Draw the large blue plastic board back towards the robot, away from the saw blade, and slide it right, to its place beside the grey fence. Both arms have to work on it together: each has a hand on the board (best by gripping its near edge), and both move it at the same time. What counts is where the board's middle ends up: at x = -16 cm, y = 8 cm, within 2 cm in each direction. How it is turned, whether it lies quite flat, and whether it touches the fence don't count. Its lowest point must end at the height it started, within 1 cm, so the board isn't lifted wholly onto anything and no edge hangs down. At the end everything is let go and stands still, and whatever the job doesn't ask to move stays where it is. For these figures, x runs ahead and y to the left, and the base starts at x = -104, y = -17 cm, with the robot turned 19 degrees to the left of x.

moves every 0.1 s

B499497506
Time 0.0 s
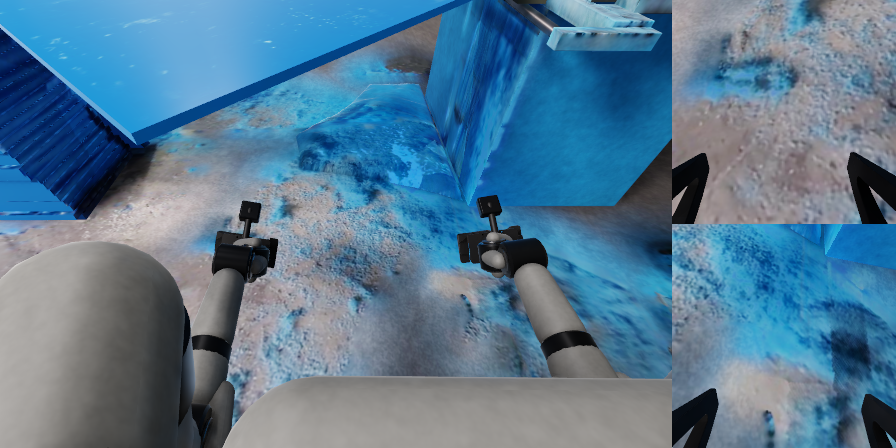C548 R589660379514568572598479501089e577605263 L447663379487569572598520498089e457606263

R501498501 L499498502 B499495511
R501498501 L499498502 B499492516
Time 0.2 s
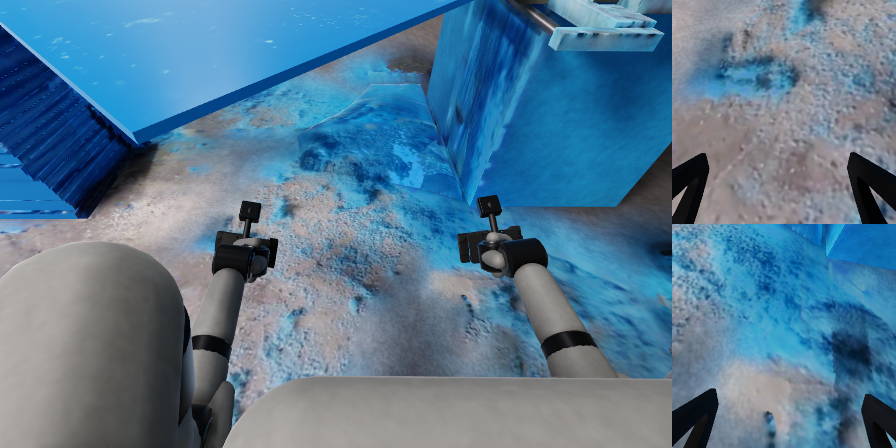C548 R589660379514568572598479501089e577605263 L447663379487569572598520498089e457606263

L499499501 B498490518
B498489519
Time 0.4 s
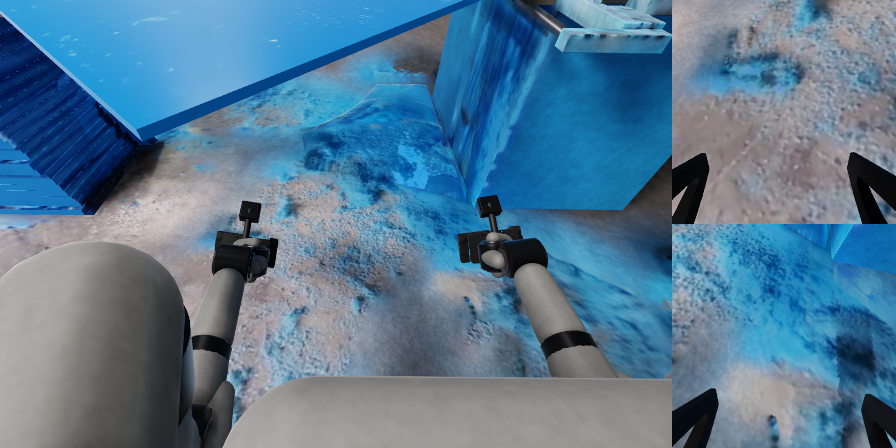C548 R589660379514568572598479501089e577605263 L447663379487569572598520498089e457606263

B497489519
B497489519
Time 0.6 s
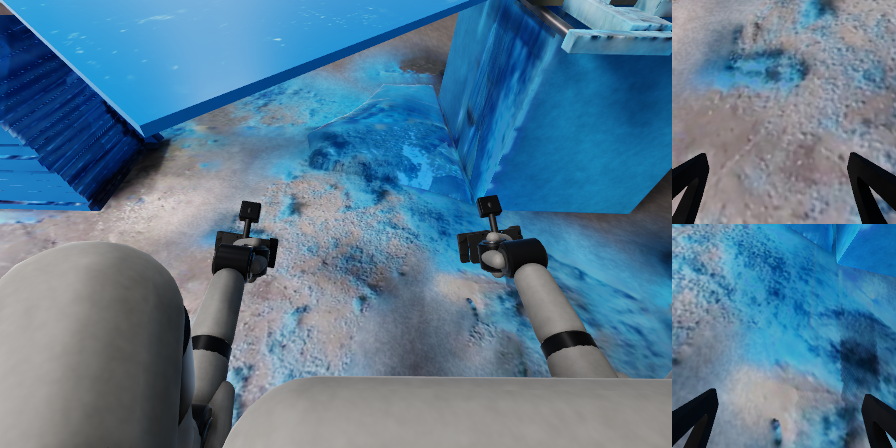C548 R589660379514568572598479501089e577605263 L447663379487569572598520498089e457606263

B497489519
B498489519
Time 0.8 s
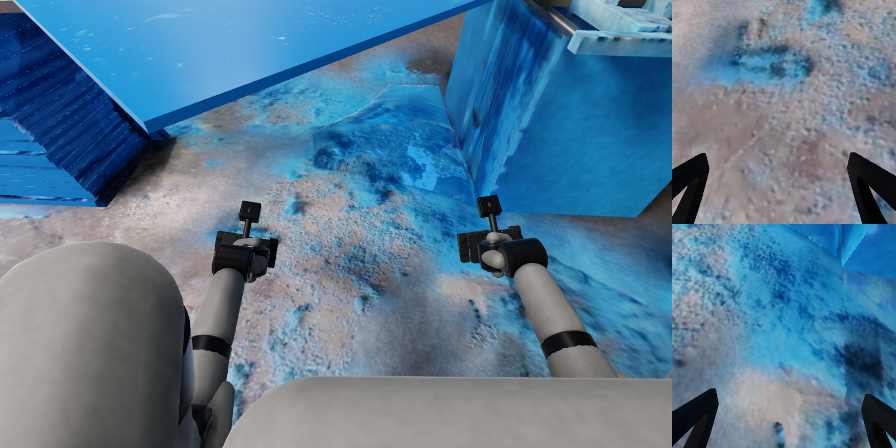C548 R589660379514568572598479501089e577605263 L447663379487569572598520498089e457606263

B498489519
B498490519
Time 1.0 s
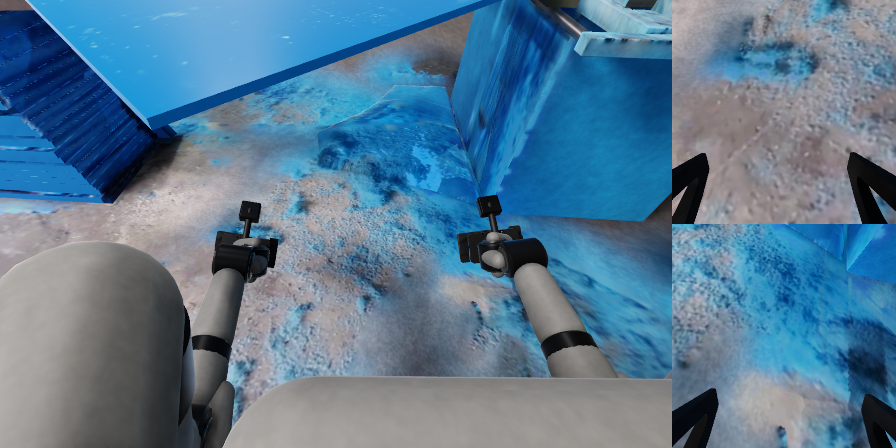C548 R589660379514568572598479501089e577605263 L447663379487569572598520498089e457606263

B497490519
B497490519
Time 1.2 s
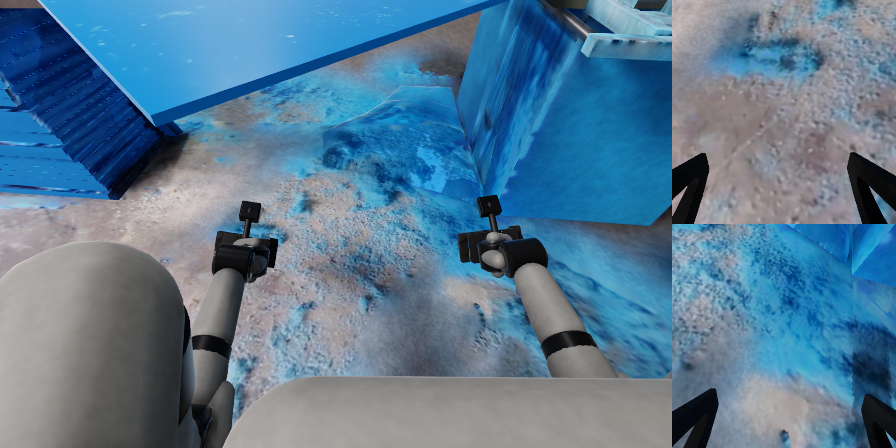C548 R589660380514568572598479501089e577605263 L447663379487569572598520498089e457606263

B497489519
B497489519
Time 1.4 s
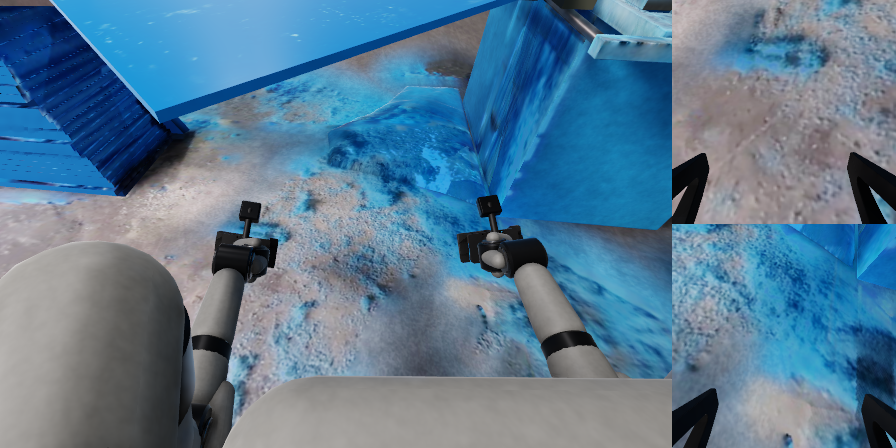C548 R589660380514568572598479501089e577605263 L447663379487569572598520498089e457606263

B497489519
B497489518
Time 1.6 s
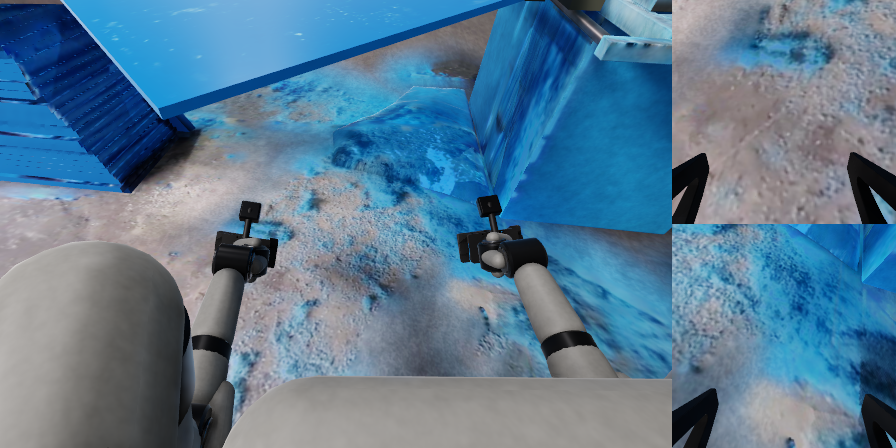C548 R589660380514568572598479501089e577605263 L447663379487569572598520498089e457606263

B498489518
B498489519
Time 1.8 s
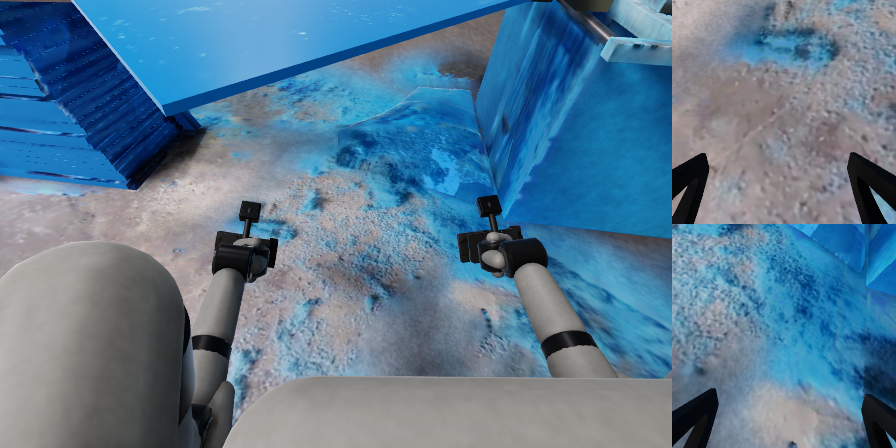C548 R589660380514568572598479501089e577605263 L447663379487569572598520498089e457606263

B498489519
B498490519
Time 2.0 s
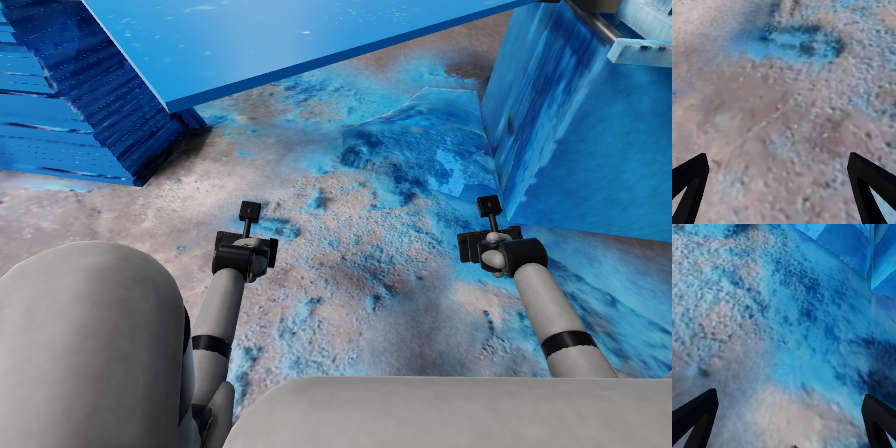C548 R589660380514568572598479501089e577605263 L447663379487569572598520498089e457606263

B498490519
B498490519
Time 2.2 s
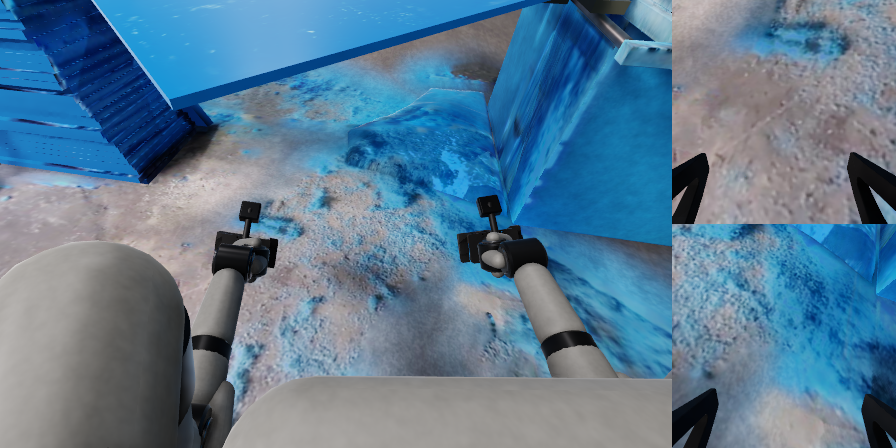C548 R589660380514568572598479501089e577605263 L447663379487569572598520498089e457606263

B498489519
B497489519
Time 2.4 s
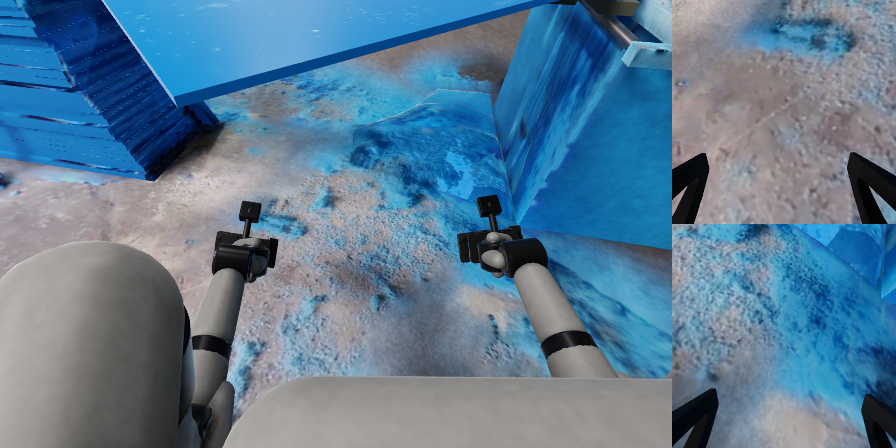C548 R589660380514568572598479501089e577605263 L447663379487569572598520498089e457606263

B498489518
B498489518
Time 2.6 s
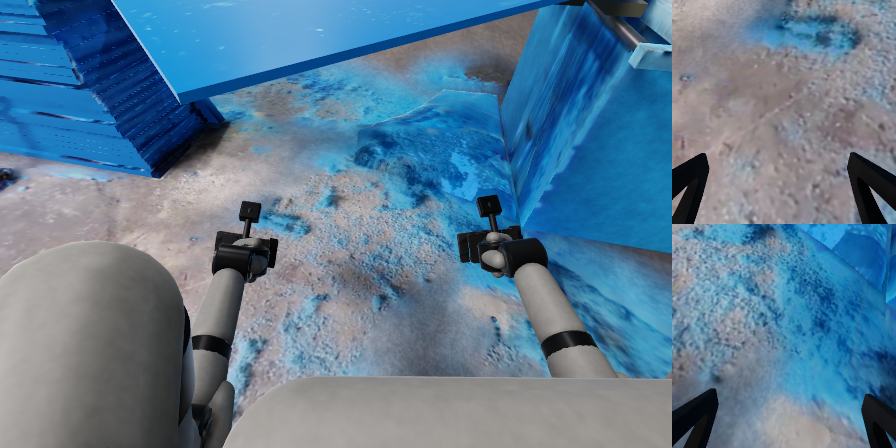C548 R589660380514568572598479501089e577605263 L447663379487569572598520498089e457606263

B498489518
B498489519
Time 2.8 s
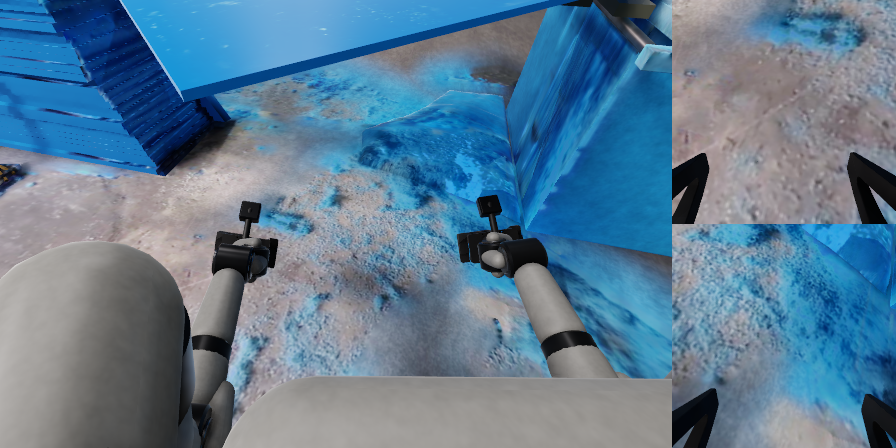C548 R589660380514568572598479501089e577605263 L447663379487569572598520498089e457606263

B498489519
B498489519
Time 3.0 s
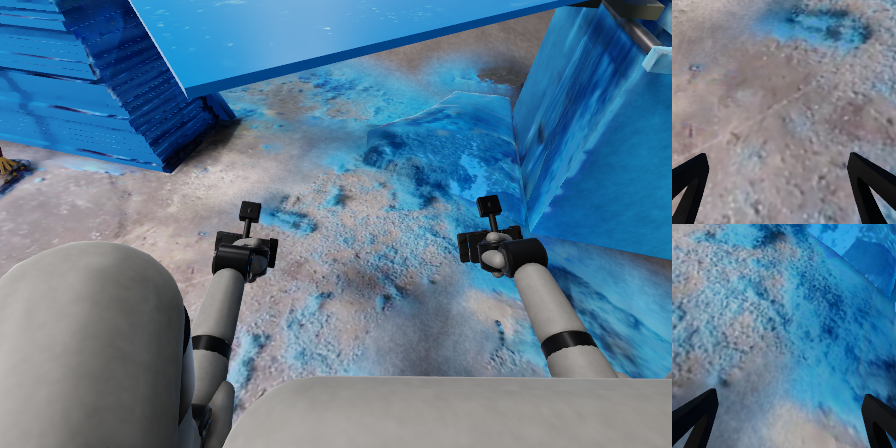C548 R589660380514568572598479501089e577605263 L447663379487569572598520498089e457606263

B499489519
B499489519
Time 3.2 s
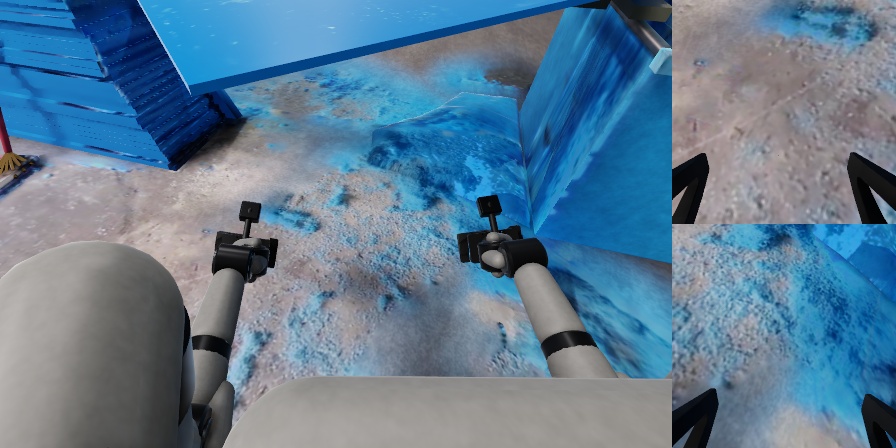C548 R589660380514568572598479501089e577605263 L447663379487569572598520498089e457606263

B499489519
B499489519
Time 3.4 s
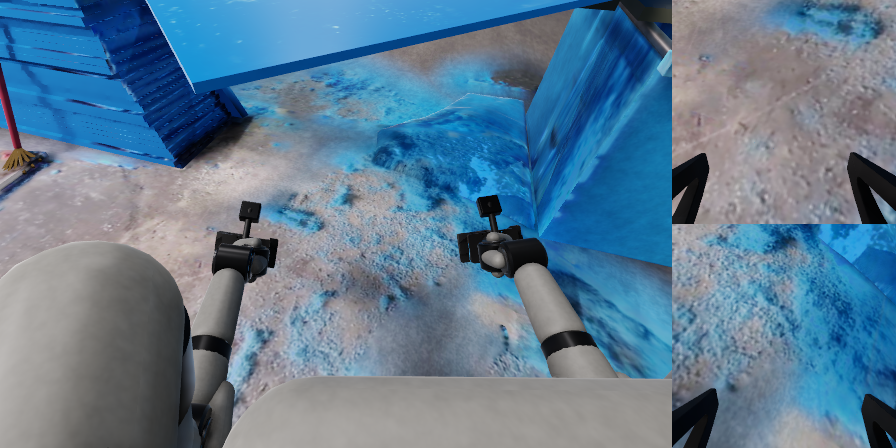C548 R589660380514568572598479501089e577605263 L447663379487569572598520498089e457606263

B498489519
B498489519
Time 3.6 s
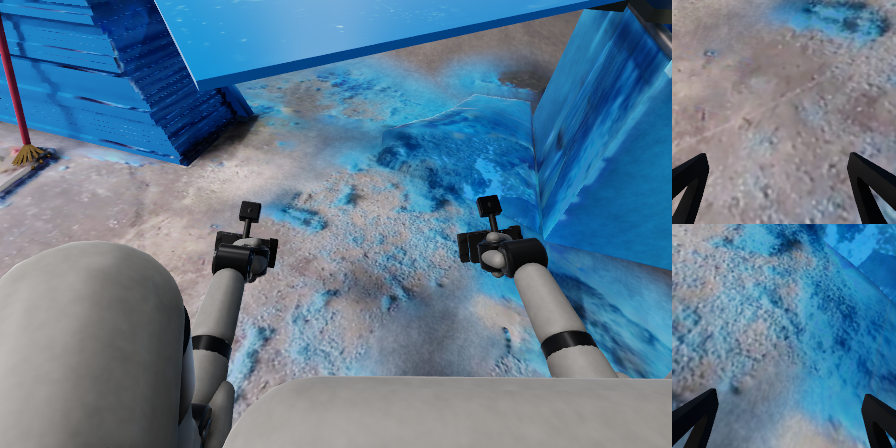C548 R589660380514568572598479501089e577605263 L447663379487569572598520498089e457606263

B498489518
B499489519
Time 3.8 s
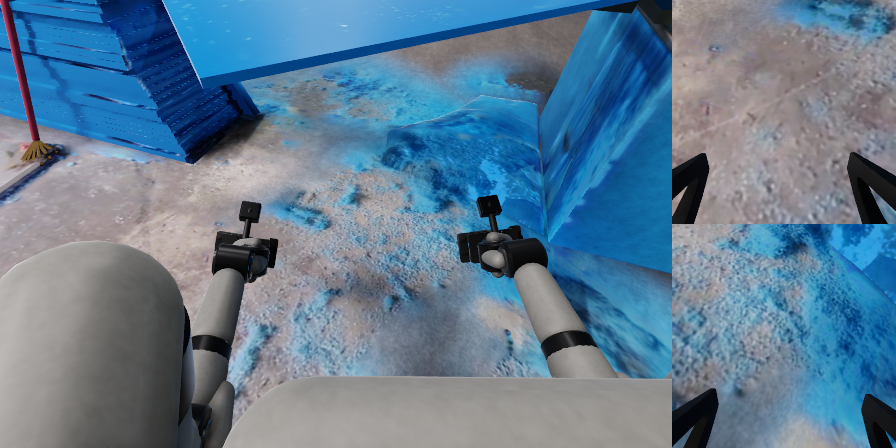C548 R589660380514568572598479501089e577605263 L447663379487569572598520498089e457606263

B499489519
B499489519
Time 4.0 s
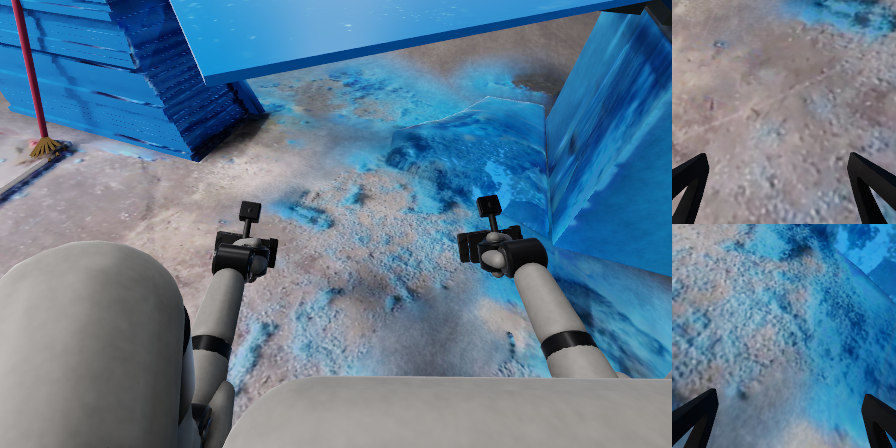C548 R589660380514568572598479501089e577605263 L447663379487569572598520498089e457606263

B499489519
B498489519
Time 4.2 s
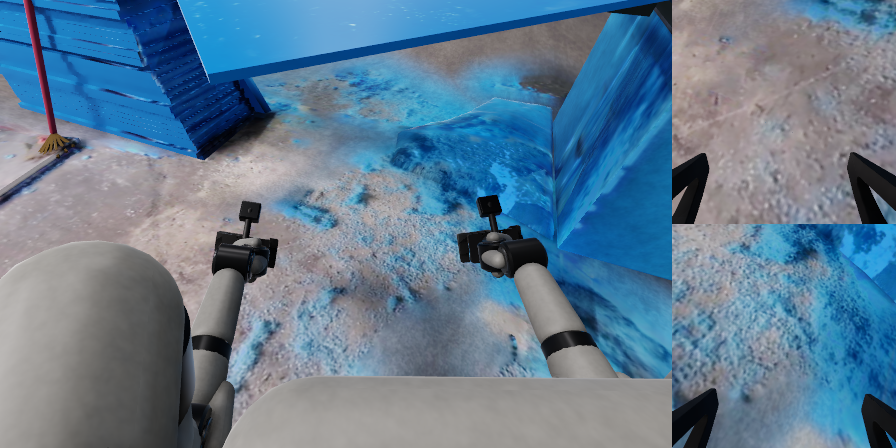C548 R589660380514568572598479501089e577605263 L447663379487569572598520498089e457606263

B498489518
B498489518
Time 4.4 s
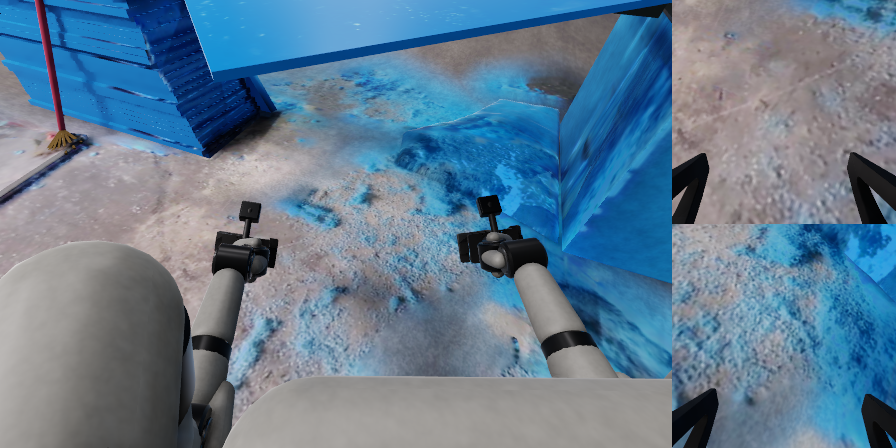C548 R589660380514568572598479501089e577605263 L447663379487569572598520498089e457606263

B499489518
B499489519
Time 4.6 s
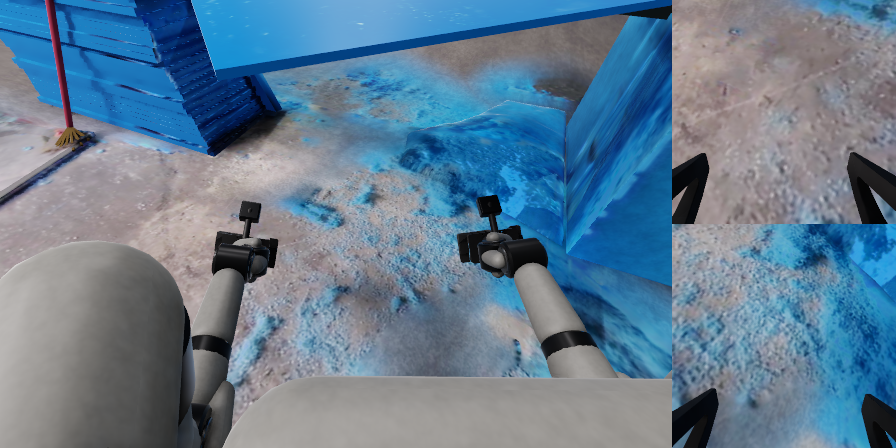C548 R589660380514568572598479501089e577605263 L447663379487569572598520498089e457606263

B499489519
B498489519
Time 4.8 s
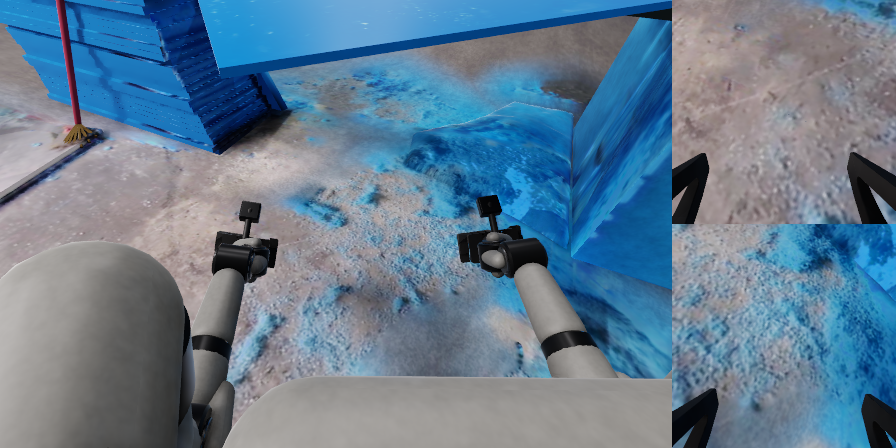C548 R589660380514568572598479501089e577605263 L447663379487569572598520498089e457606263

B498489519
B498489519
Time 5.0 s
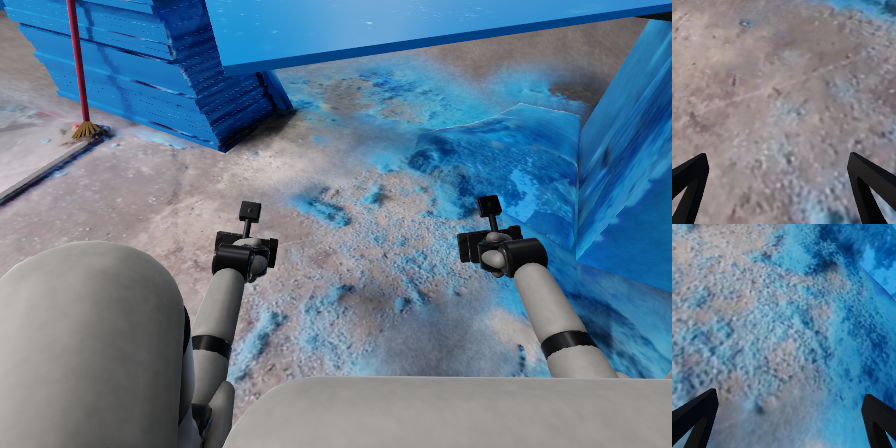C548 R589660380514568572598479501089e577605263 L447663379487569572598520498089e457606263

B499489519
B499489519
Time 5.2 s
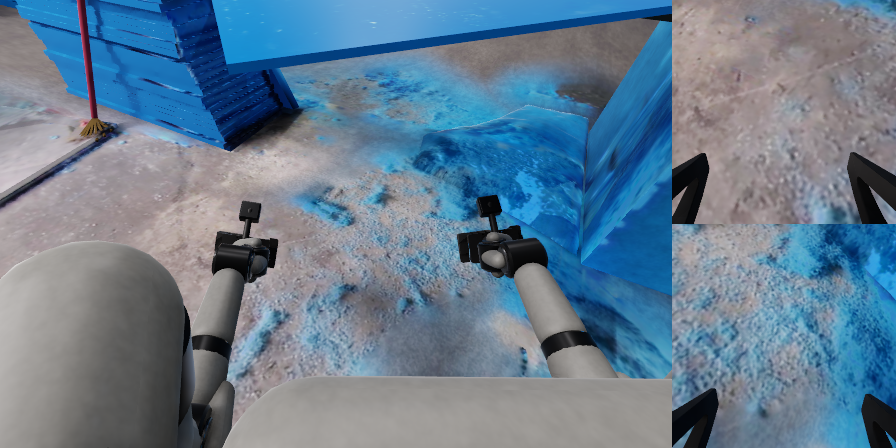C548 R589660380514568572598479501089e577605263 L447663379487569572598520498089e457606263

B499489518
B498489519
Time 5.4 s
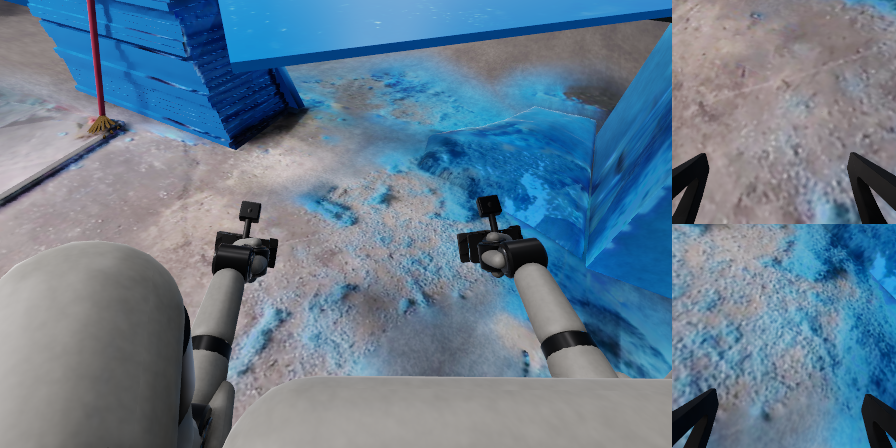C548 R589660380514568572598479501089e577605263 L447663379487569572598520498089e457606263

B498489519
B498489519
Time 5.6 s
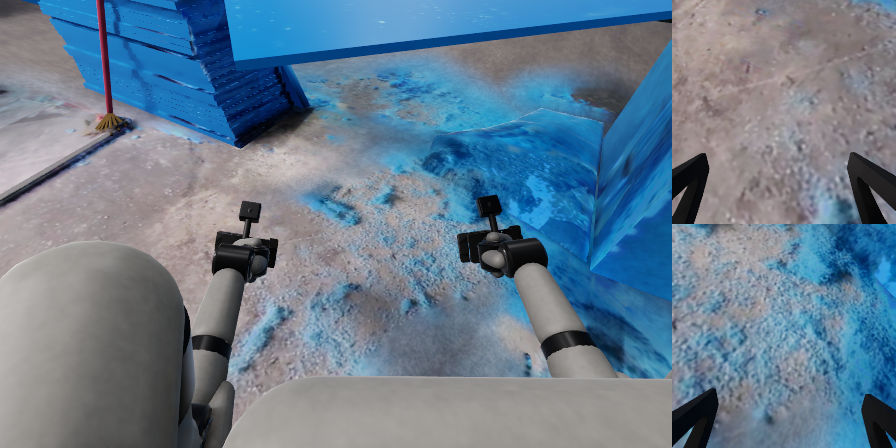C548 R589660380514568572598479501089e577605263 L447663379487569572598520498089e457606263

B498489519
B498489519
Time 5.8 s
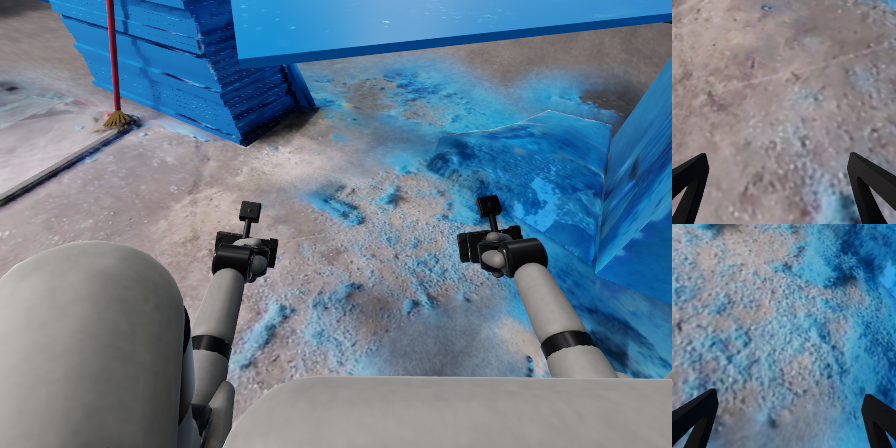C548 R589660380514568572598479501089e577605263 L447663379487569572598520498089e457606263

B499489518
B499489518
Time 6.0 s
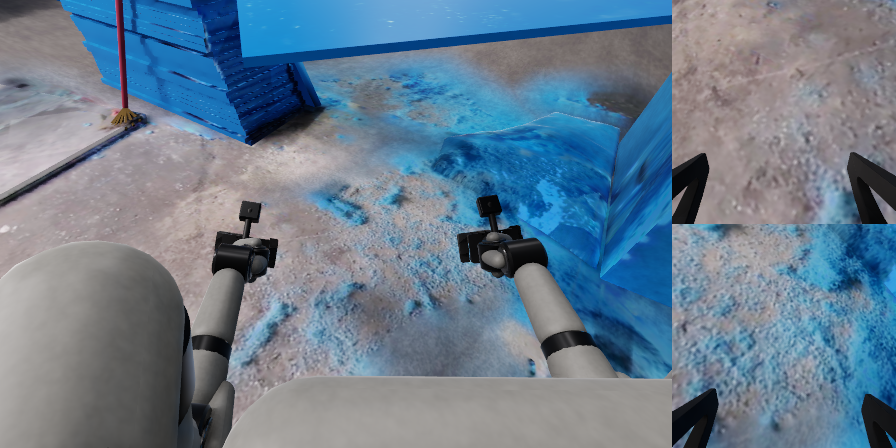C548 R589660380514568572598479501089e577605263 L447663379487569572598520498089e457606263

B499489519
B498489519
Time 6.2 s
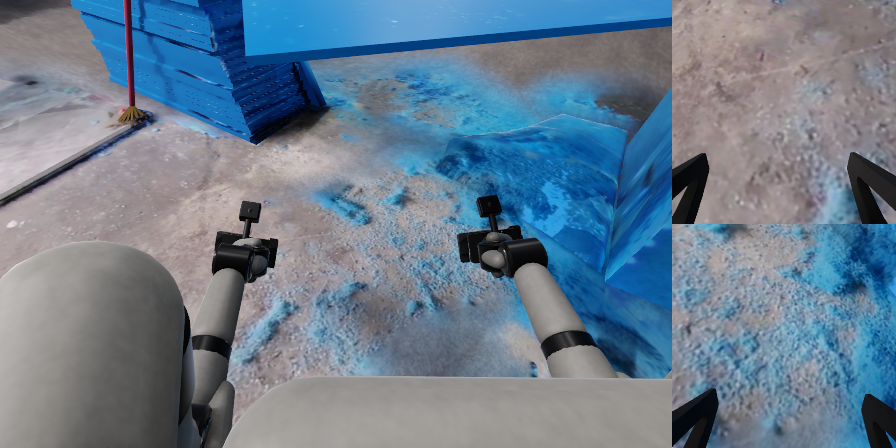C548 R589660380514568572598479501089e577605263 L447663379487569572598520498089e457606263

B498489519
B498489519
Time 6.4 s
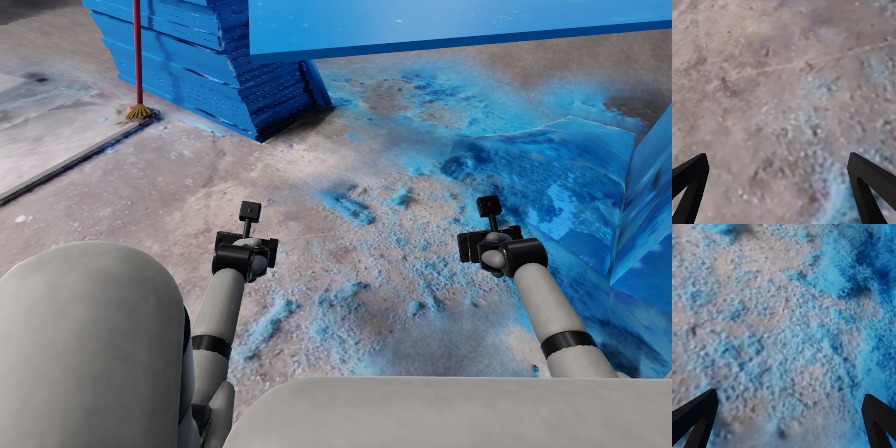C548 R589660380514568572598479501089e577605263 L447663379487569572598520498089e457606263

B498489519
B498489519
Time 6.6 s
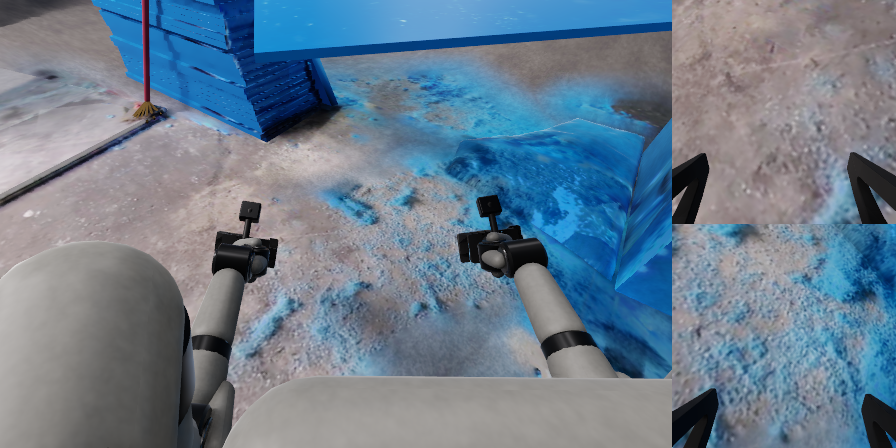C548 R589660380514568572598479501089e577605263 L447663379487569572598520498089e457606263

B498489519
B498489518
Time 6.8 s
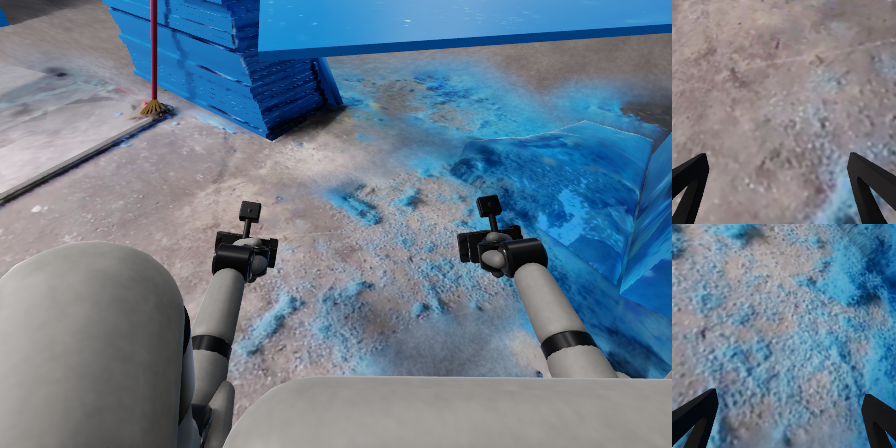C548 R589660380514568572598479501089e577605263 L447663379487569572598520498089e457606263

B498489518
B499489518
